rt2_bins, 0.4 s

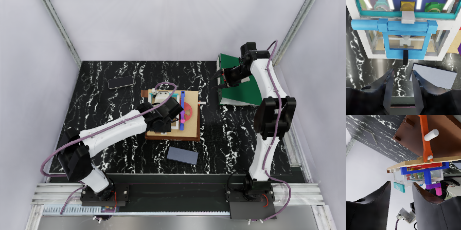R 437 -165 210, 20 58 -79, -85 -30 -44, 34. L 247 66 159, 56 0 -83, 0 -100 0, 29. Camera -178 10 968, 51 1 -86, 0 -100 -1

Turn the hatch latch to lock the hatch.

0 128 128 128 128 128 128 154 124 168 138 127 127 127 166
